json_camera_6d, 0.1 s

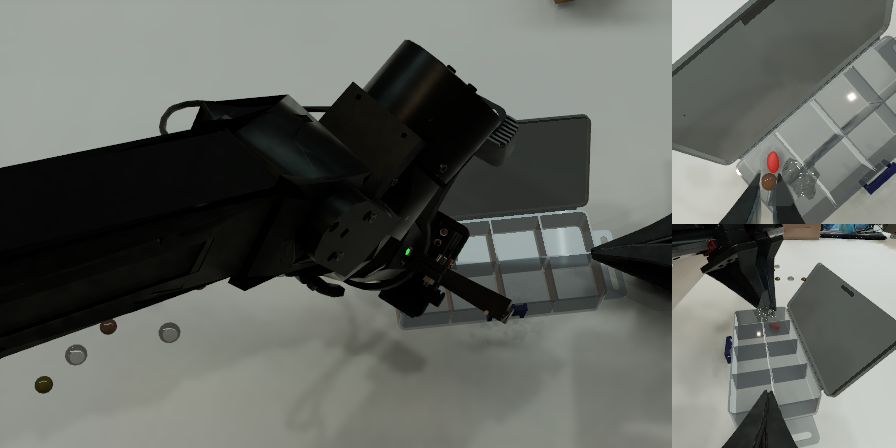R 177 19 752, -97 4 23, 8 -87 49, 0. L 45 19 749, 25 13 96, 82 50 -28, 10. Camera 695, 0 -49 -87
{"right": {"position": [0.177, 0.019, 0.752], "rotation": [-0.220, -0.494, -0.841, 0.078, -0.868, 0.490], "gripper": 0.000}, "left": {"position": [0.045, 0.019, 0.749], "rotation": [0.517, -0.856, -0.018, 0.819, 0.500, -0.280], "gripper": 0.010}}

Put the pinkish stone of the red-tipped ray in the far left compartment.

{"right": {"position": [0.180, 0.029, 0.761], "rotation": [-0.275, -0.499, -0.822, 0.069, -0.863, 0.500], "gripper": 0.000}, "left": {"position": [0.048, 0.016, 0.750], "rotation": [0.503, -0.864, -0.031, 0.828, 0.492, -0.267], "gripper": 0.005}}
